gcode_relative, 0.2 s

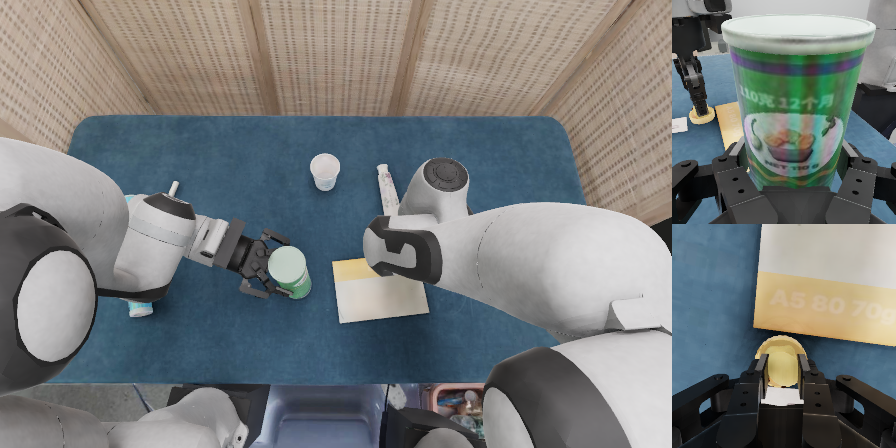R 459 -121 37, -1 0 -100, -39 92 0, 23. L 317 115 116, -15 -93 -34, -99 16 0, 65. Camera 170 14 861, 34 4 -94, 15 -99 2

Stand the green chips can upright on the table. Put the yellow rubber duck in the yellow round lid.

T1 G91 G1 X-0.3 Y1.1 Z-0.8 A0.2 B0.1 C0.0 S0.0
T2 G91 G1 X0.1 Y0.0 Z-0.2 A0.0 B0.0 C0.0 S24.8
